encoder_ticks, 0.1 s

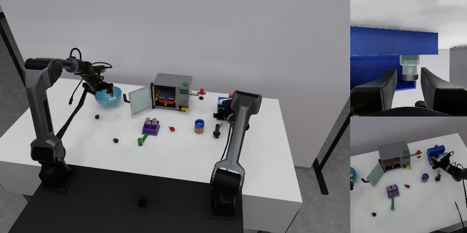R joints -15 146 -72 -38 -52 13, 558 -288 56, 88 33 -33, -35 94 1, 32. L joints 0 110 -73 -1 29 1, 461 307 155, 46 -3 -89, -1 100 -4, 86. Camera -498 -229 888, 75 13 -65, 18 -98 0
1872,3714,1230,1612,1454,2200,32,2046,3301,1222,2037,2374,2054,86

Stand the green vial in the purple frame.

1875,3714,1228,1605,1458,2203,32,2046,3301,1222,2037,2374,2054,86
